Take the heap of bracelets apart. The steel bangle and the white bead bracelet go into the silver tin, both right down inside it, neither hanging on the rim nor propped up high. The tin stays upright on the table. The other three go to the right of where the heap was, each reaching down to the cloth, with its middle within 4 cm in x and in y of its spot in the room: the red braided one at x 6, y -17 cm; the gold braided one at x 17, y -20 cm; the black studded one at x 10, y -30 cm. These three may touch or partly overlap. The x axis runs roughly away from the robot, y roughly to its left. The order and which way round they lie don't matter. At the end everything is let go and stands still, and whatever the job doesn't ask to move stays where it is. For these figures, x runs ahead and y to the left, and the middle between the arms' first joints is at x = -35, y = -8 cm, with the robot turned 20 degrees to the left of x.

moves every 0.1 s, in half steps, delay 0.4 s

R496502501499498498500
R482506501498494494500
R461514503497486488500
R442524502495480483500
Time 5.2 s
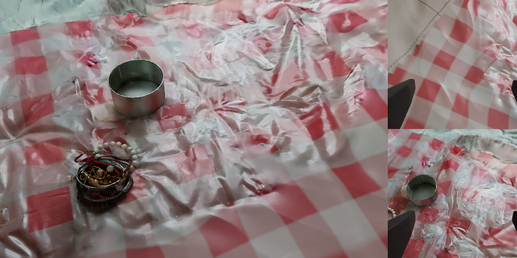C551 R526544347449563558576500565087 L408543247449563558576502564086

R425534501491472478500
R412544497490468474500
R400554492491464469500
R392566479492460467500
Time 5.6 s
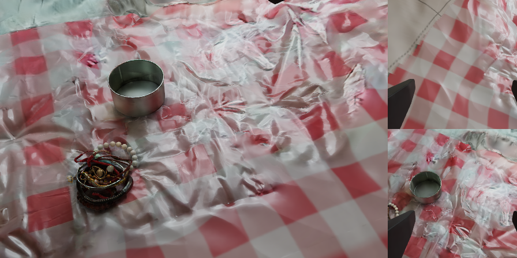C551 R521547347449567554571498570087 L408543247449563558576502564086

R389578470492456467500
R391590461492456467500
R395596453492456467500
R405598444493456469500
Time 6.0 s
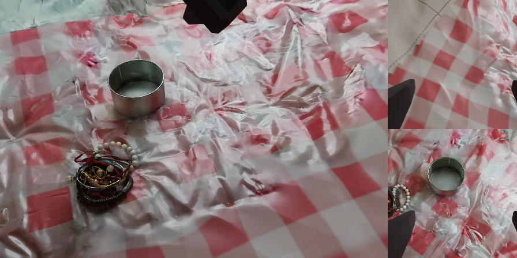C551 R502557346453580537552491585087 L408543247449563558576502564086

R416598439494458471500
R430596437494460473500
R443586441495466476500
R458572450497472482500
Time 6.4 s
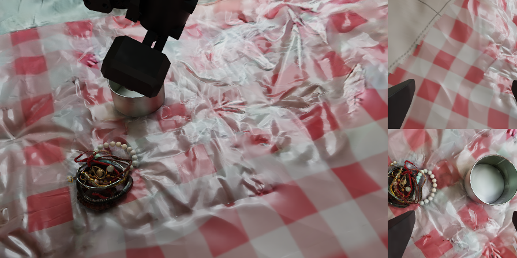C551 R481575337464591519520488597087 L408543247449563558576502564086

R472554462498480486500
R485532477500488492500
R493510492
hold
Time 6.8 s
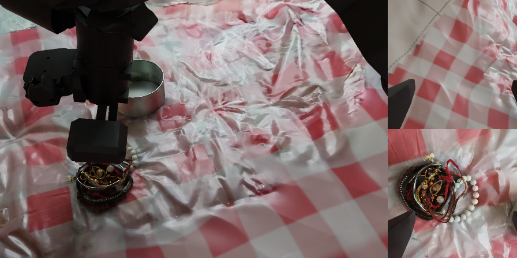C551 R468594325478597507492491599087 L408543247449563558576502564086

hold
hold
hold
hold
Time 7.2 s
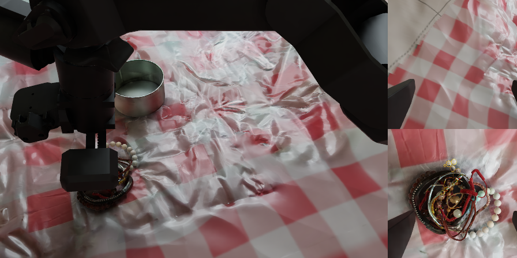C551 R465600321482598505484492598087 L408543247449563558576502564086

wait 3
R493506504500500500460
R486512508500502500460
R481514507501502502460
R482514509501502502465
R481514507499504502486
R480512510501504502493
R487514506501502502506
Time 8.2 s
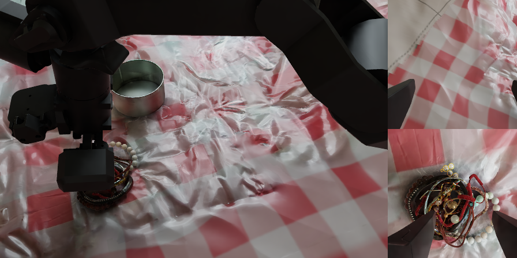C551 R463602322482598505485492599040 L408543247449563558576502564086

R490518503
R496514501
R496510501
R498508499
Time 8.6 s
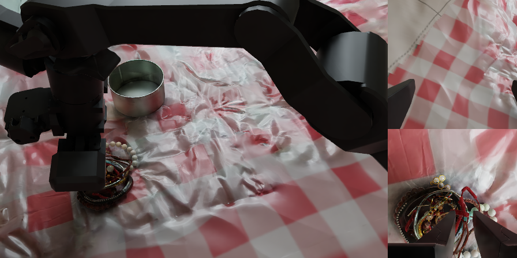C551 R460605324481598506487492599016 L408543247449563558576502564086

R498508499
R498506501
R498502501500500500485
R498500501500500500485
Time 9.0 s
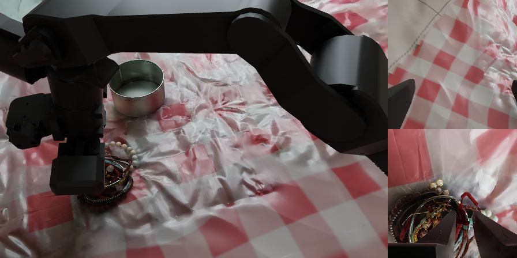C551 R459608324481598506487492599015 L408543247449563558576502564086

hold
hold
hold
hold
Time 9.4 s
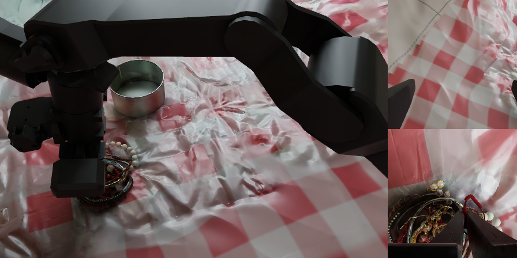C551 R459609324481598506487492599002 L408543247449563558576502564086

R502496506
R503494512
R503496510
R501490504
R499484498
R499480498
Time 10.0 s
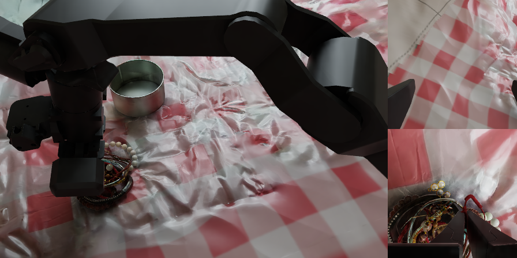C551 R459608324481598506487492599002 L408543247449563558576502564086

R499478498
R500478500
R500480500501500502499
R500488500
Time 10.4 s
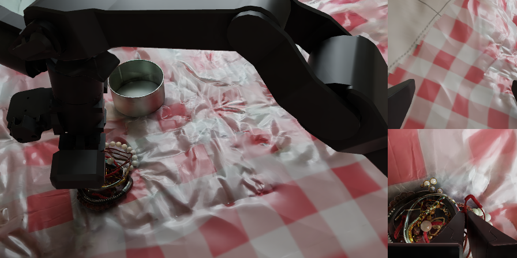C551 R459606326481598506488492599002 L408543247449563558576502564086

hold
hold
hold
R505500503
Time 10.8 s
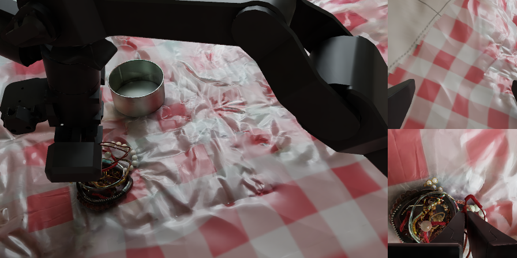C551 R459602326480598506488491599002 L408543247449563558576502564086

R513500509500502500499
R524500518500506500499
R539500526500510500499
R550500529500510500499
R561504530499512498499
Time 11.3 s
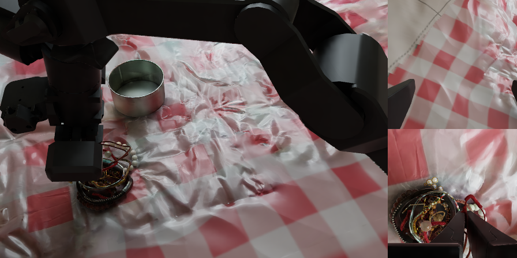C551 R460602326480598506488491599002 L408543247449563558576502564086

R572506531500514500499
R581508527500516500499
R586512523500516500499
R588514516500514500499
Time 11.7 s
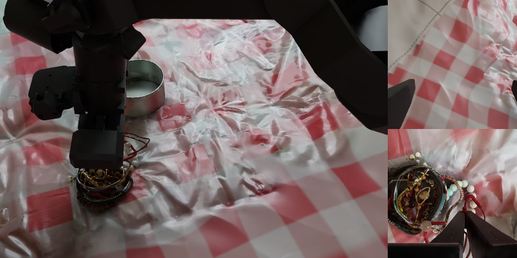C551 R468602331481598507494491599002 L408543247449563558576502564086

R588516510500514500499
R585518505500514500499
R575518501499512498499
R562516499500510500499
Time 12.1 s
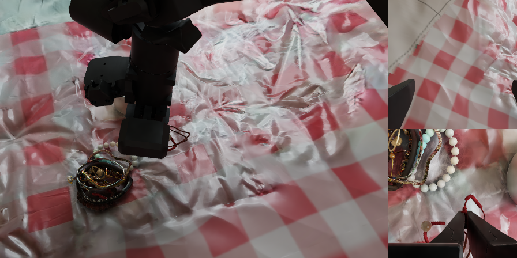C551 R484603336482598509504491600002 L408543247449563558576502564086

R546512495500508500499
R529508498
R512502499
hold
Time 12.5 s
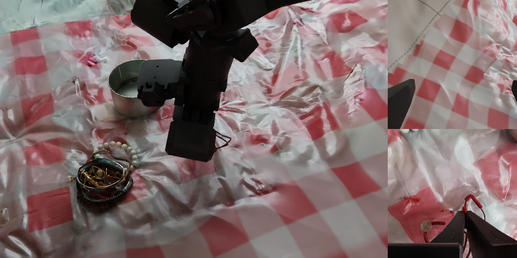C551 R500606337483598511513492599002 L408543247449563558576502564086

hold
hold
hold
R500504500
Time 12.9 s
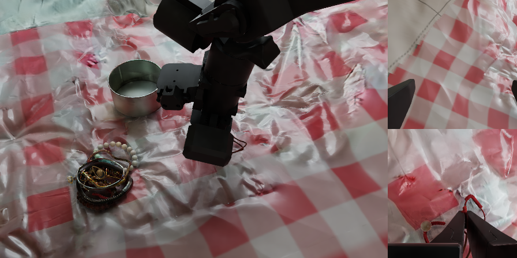C551 R505607337483598511516492598002 L408543247449563558576502564086

R500508500
R500512500
R498508501
R500506500
R500506500
R500504500500500500514
R500502500500500500511
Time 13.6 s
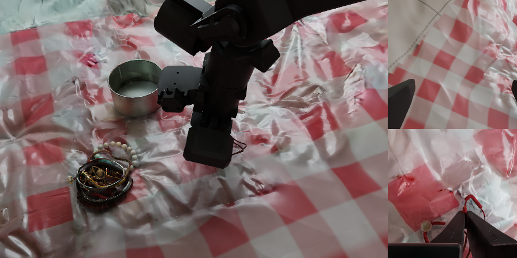C551 R505609336483598511516492598002 L408543247449563558576502564086

R500500500500500500509
R500502500500500500495
hold
hold
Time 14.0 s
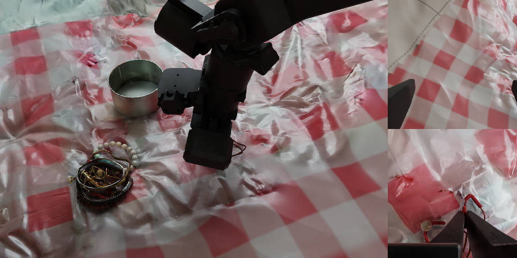C551 R505609336483598511516492598010 L408543247449563558576502564086

hold
R500494500
R500484500
R500480500
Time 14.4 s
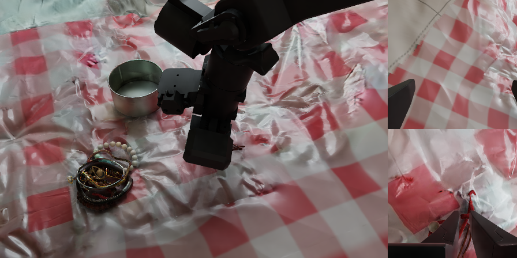C551 R505609337482598511516491598010 L408543247449563558576502564086

R498478501
R498488501
R498494501
hold
hold
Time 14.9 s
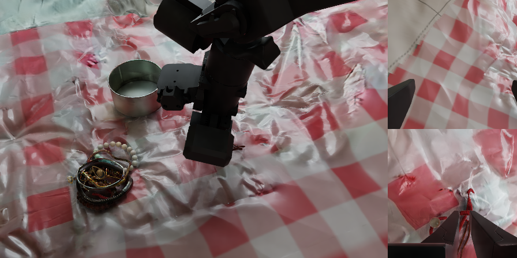C551 R505607336483598511516492598010 L408543247449563558576502564086

R494498502
R479496500498506501500
R457492496496514501500
R437490491493520504500
R421490486493524504500
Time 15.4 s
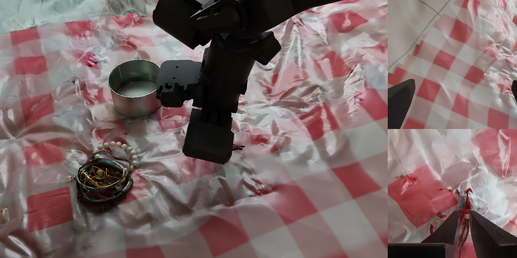C551 R505606337483598511516492598010 L408543247449563558576502564086

R410490478491528505500
R404492470488532503500
R403496461488534503500
R407498454490532503500
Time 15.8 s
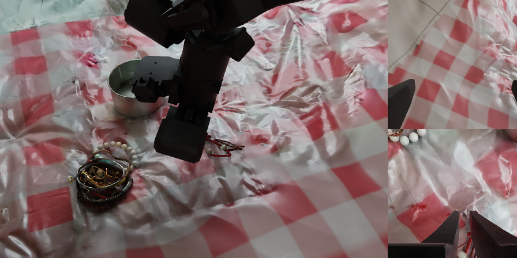C551 R495605336483598510526494596010 L408543247449563558576502564086

R414502448490532503500
R422504448490530503500
R435506448490528503500
R451508454492522500500
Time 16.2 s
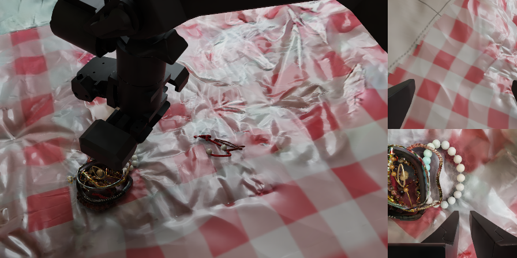C551 R476604329483598507547501589010 L408543247449563558576502564086

R465506464494516500500
R479504477496510501500
R491502490
hold
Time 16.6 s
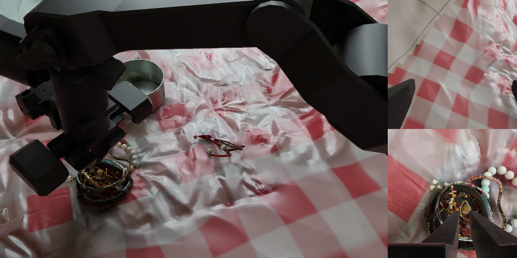C551 R462605319483598505563507577010 L408543247449563558576502564086

hold
hold
hold
R498508501498510499500
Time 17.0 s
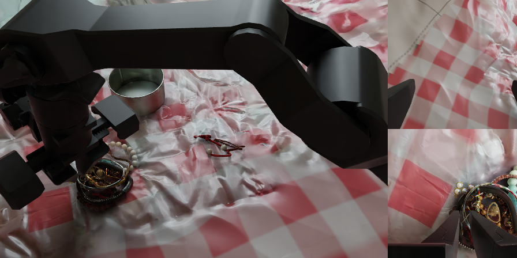C551 R458606315483598504568508573010 L408543247449563558576502564086

R496516501496522499500
R496520501498516499500
R496520501
R496512501
R498508501
R498508501
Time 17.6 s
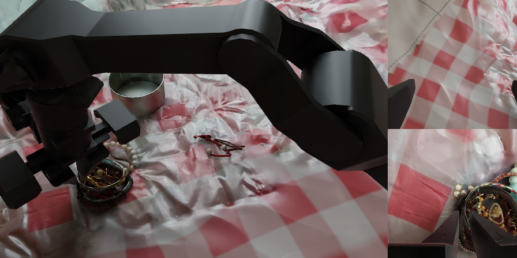C551 R458608315484599504574509567010 L408543247449563558576502564086

R498510501
R498506501
R500504500500500500490
R500502500500500500490
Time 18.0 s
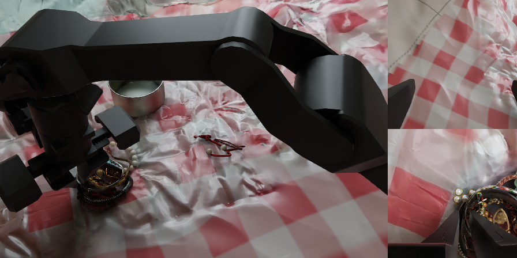C551 R457611315485599504574509567010 L408543247449563558576502564086

hold
hold
hold
R500492500
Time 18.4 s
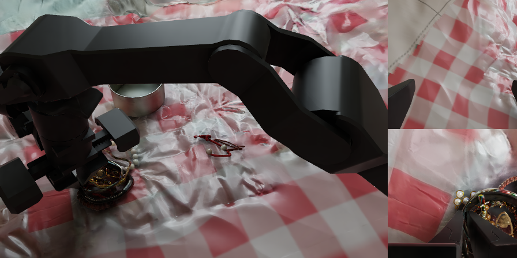C551 R457612315485599504574509567003 L408543247449563558576502564086

R500482500
R500476500
R500478500501500502497
R500480500
R498476501
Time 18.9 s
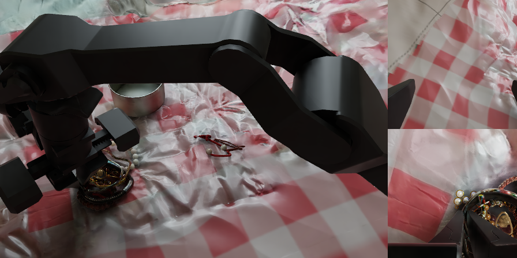C551 R457611315485599504574509567003 L408543247449563558576502564086

R498486501
R500496500
hold
hold
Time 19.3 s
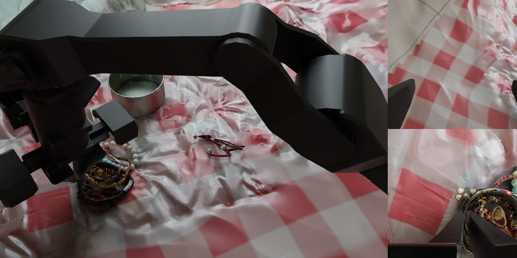C551 R457607315484599504574509567003 L408543247449563558576502564086

hold
R500490529502510506497
R505466603504534520497
R519438688508558535497
R543416735512572542497
R560416720512566540497
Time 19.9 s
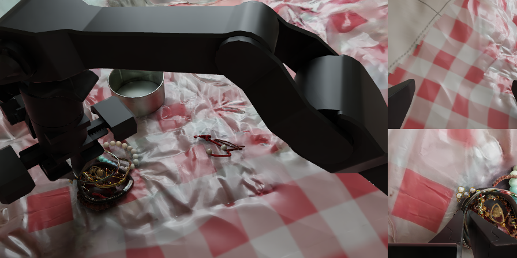C551 R457605316483599505574509566003 L408543247449563558576502564086

R551440646508544527497
R524476560503518512497
R502496508
R496500495
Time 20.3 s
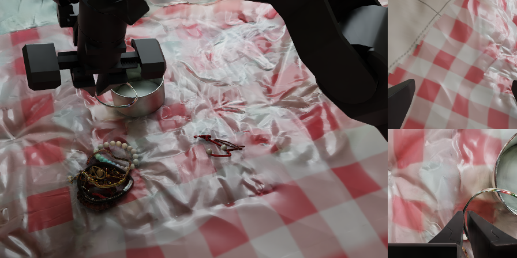C551 R462593352466592521591525534003 L408543247449563558576502564086

hold
hold
hold
hold
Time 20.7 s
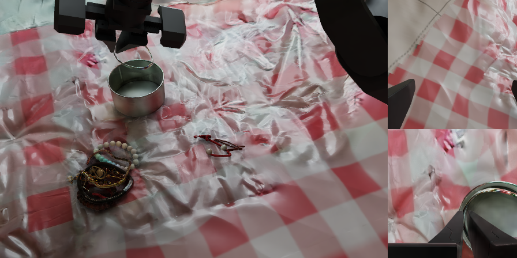C551 R467588365462588528592532522003 L408543247449563558576502564086

R502510501499500496497
R503518503498502494497
R502528501496502493497
R502530499496500495497
R502528499497500497497
R502530501496500495497
R500528500496500495497
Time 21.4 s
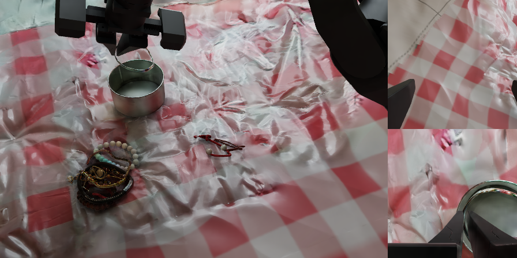C551 R467590365464589527593531522003 L408543247449563558576502564086

R500528500496500495497
R500528500496500495497
R500530500496500495497
R500528500
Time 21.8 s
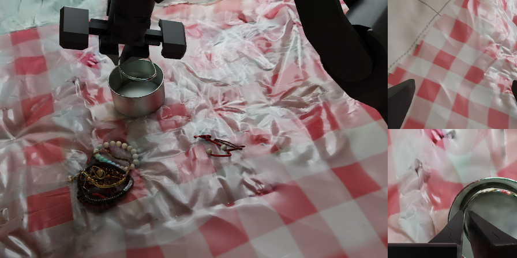C551 R467595365467591526594528521003 L408543247449563558576502564086

R500528500499500496497
R502530499
R502528499
R500524500
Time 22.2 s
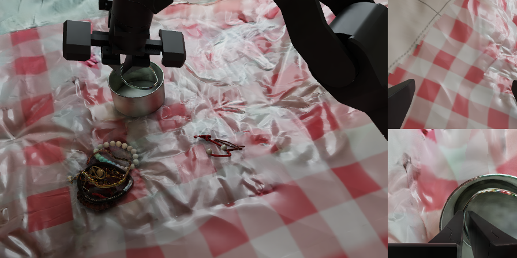C551 R468601365470593523595525520003 L408543247449563558576502564086

R500516500
R500508500
R500508500
R500504500500500500514
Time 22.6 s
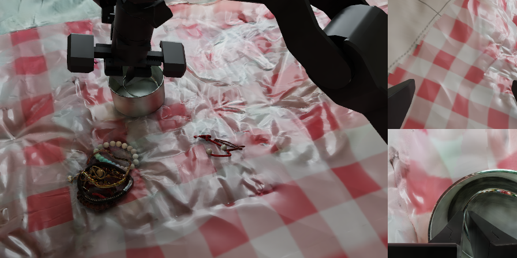C551 R468607365471593522595524520003 L408543247449563558576502564086

R500502500500500500509
R500502500500500500508
R500502500500500500495
hold
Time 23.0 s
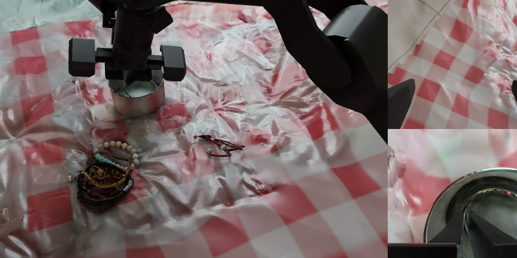C551 R468609365471593522595524520003 L408543247449563558576502564086

hold
hold
hold
R500488500
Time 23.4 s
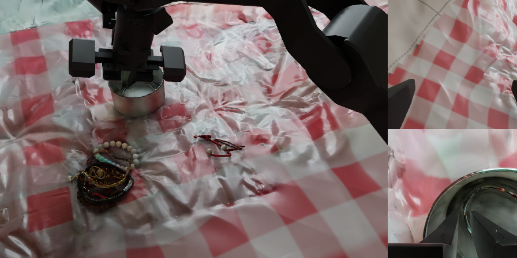C551 R468609365471593522595525520011 L408543247449563558576502564086

R500478500501500504500
R500472500
R500474500503500503500
R500472500
R500472500503500503500
R500470500
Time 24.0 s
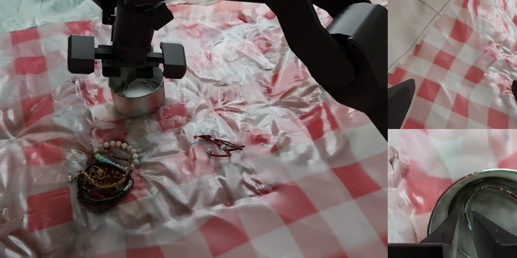C551 R468606365470593523595525520011 L408543247449563558576502564086

R501470502503500503500
R501472502503500503500
R500472500
R500472500503500503500
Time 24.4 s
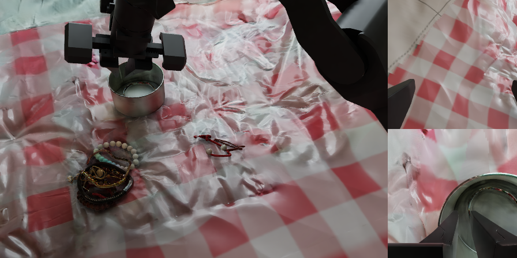C551 R467601365468592524594527521011 L408543247449563558576502564086

R500470500503500503500
R499474498501500504500
R499470498503500503500
R500482500
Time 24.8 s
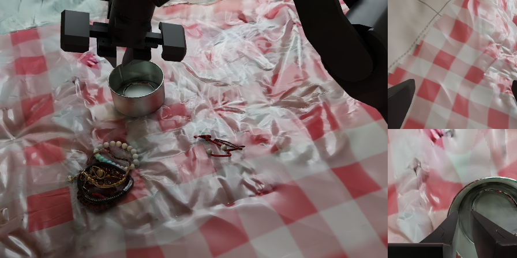C551 R467596365466591526593529521011 L408543247449563558576502564086

R499492502
hold
hold
hold
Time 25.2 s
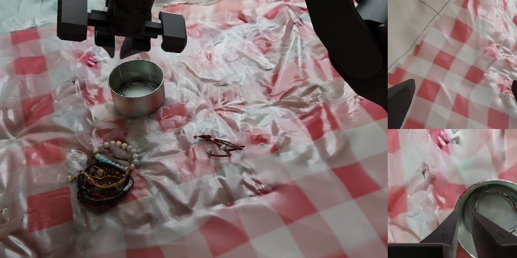C551 R467591365464589527593530522011 L408543247449563558576502564086

hold
R499502496500498500500
R499508484500488494500
R499520469500476485500
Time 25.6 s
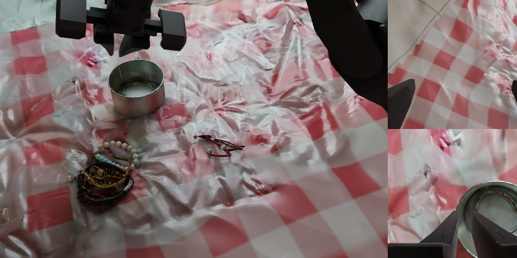C551 R467590365464589528593530522011 L408543247449563558576502564086

R497524455503464480500
R500532442502456477500
R499536434500448473500
R504536428500442471500
R507536425499438469500
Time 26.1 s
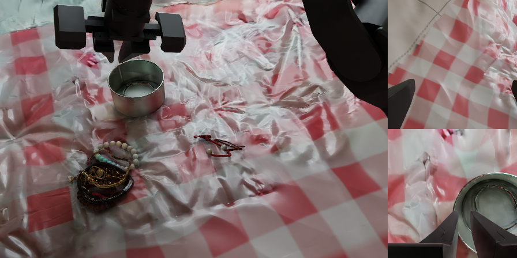C551 R467592361467591524591525532011 L408543247449563558576502564086

R509534424498438471500
R512532428497438474500
R513526432495442476500
R514522440496448478500
